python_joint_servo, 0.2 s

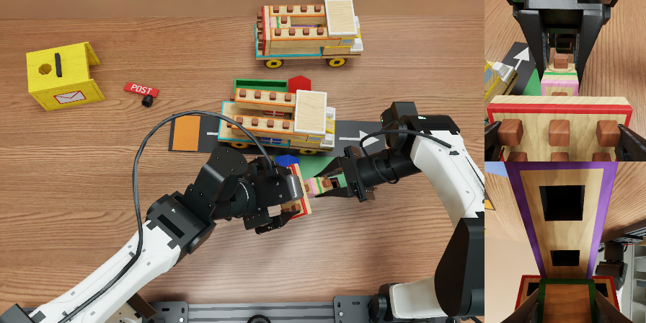R joints 0 94 61 -72 -56 67, 234 -115 155, -12 83 -55, -97 -20 -10, 31. L joints -41 71 42 -7 28 25, 215 -49 194, 23 -83 -51, -97 -21 -10, 77. Camera 18 44 908, 34 -2 -94, -3 -100 1
right.servo_j([-0.007, 1.636, 1.061, -1.252, -0.969, 1.162])
right.gripper.move(0.031)
left.servo_j([-0.718, 1.241, 0.740, -0.122, 0.485, 0.431])
left.gripper.move(0.077)

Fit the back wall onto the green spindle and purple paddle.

right.gripper.move(0.018)
left.servo_j([-0.719, 1.239, 0.743, -0.119, 0.486, 0.430])
left.gripper.move(0.063)
